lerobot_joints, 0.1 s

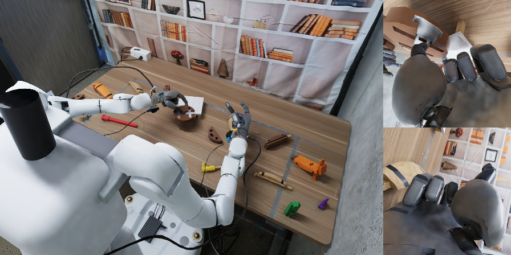R joints -48 -30 -20 -76 36 13 2, 664 -199 143, 46 89 4, -79 39 48, 95, tips -75 -111 230, -76 -227 227, -28 -136 138, -7 -141 132, 7 -152 120. L joints 29 43 56 -105 4 31 9, 597 32 77, 10 -59 -80, 94 32 -12, 42, tips -67 142 222, -70 198 222, -32 148 126, -15 158 120, 5 162 111. Camera -231 -439 965, 60 31 -73, 46 -89 0
{"right_j1.pos": -48.4, "right_j2.pos": -30.2, "right_j3.pos": -19.9, "right_j4.pos": -75.8, "right_j5.pos": 36.0, "right_j6.pos": 12.6, "right_j7.pos": 2.0, "right_grip.pos": 100, "right_thumb_x.pos": -74.9, "right_thumb_y.pos": -110.7, "right_thumb_z.pos": 229.8, "right_index_x.pos": -76.4, "right_index_y.pos": -226.6, "right_index_z.pos": 226.8, "right_middle_x.pos": -28.2, "right_middle_y.pos": -136.2, "right_middle_z.pos": 137.6, "right_ring_x.pos": -6.8, "right_ring_y.pos": -141.0, "right_ring_z.pos": 132.5, "right_little_x.pos": 6.9, "right_little_y.pos": -152.1, "right_little_z.pos": 120.4, "left_j1.pos": 29.2, "left_j2.pos": 43.4, "left_j3.pos": 56.1, "left_j4.pos": -104.8, "left_j5.pos": 3.6, "left_j6.pos": 30.7, "left_j7.pos": 9.3, "left_grip.pos": 44, "left_thumb_x.pos": -66.8, "left_thumb_y.pos": 142.1, "left_thumb_z.pos": 221.5, "left_index_x.pos": -69.7, "left_index_y.pos": 197.6, "left_index_z.pos": 222.1, "left_middle_x.pos": -31.8, "left_middle_y.pos": 148.4, "left_middle_z.pos": 125.6, "left_ring_x.pos": -15.2, "left_ring_y.pos": 157.6, "left_ring_z.pos": 120.2, "left_little_x.pos": 4.6, "left_little_y.pos": 161.8, "left_little_z.pos": 111.0}

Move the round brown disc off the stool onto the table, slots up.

{"right_j1.pos": -48.4, "right_j2.pos": -30.2, "right_j3.pos": -19.9, "right_j4.pos": -75.8, "right_j5.pos": 36.0, "right_j6.pos": 12.6, "right_j7.pos": 2.0, "right_grip.pos": 100, "right_thumb_x.pos": -74.9, "right_thumb_y.pos": -110.7, "right_thumb_z.pos": 229.8, "right_index_x.pos": -76.4, "right_index_y.pos": -226.6, "right_index_z.pos": 226.8, "right_middle_x.pos": -28.2, "right_middle_y.pos": -136.2, "right_middle_z.pos": 137.6, "right_ring_x.pos": -6.8, "right_ring_y.pos": -141.0, "right_ring_z.pos": 132.5, "right_little_x.pos": 6.9, "right_little_y.pos": -152.1, "right_little_z.pos": 120.4, "left_j1.pos": 27.4, "left_j2.pos": 47.0, "left_j3.pos": 57.5, "left_j4.pos": -102.4, "left_j5.pos": 4.0, "left_j6.pos": 19.9, "left_j7.pos": 4.0, "left_grip.pos": 0, "left_thumb_x.pos": -66.8, "left_thumb_y.pos": 142.1, "left_thumb_z.pos": 221.5, "left_index_x.pos": -69.5, "left_index_y.pos": 197.3, "left_index_z.pos": 222.1, "left_middle_x.pos": -31.8, "left_middle_y.pos": 148.4, "left_middle_z.pos": 125.6, "left_ring_x.pos": -15.2, "left_ring_y.pos": 157.6, "left_ring_z.pos": 120.2, "left_little_x.pos": 4.6, "left_little_y.pos": 161.8, "left_little_z.pos": 111.0}
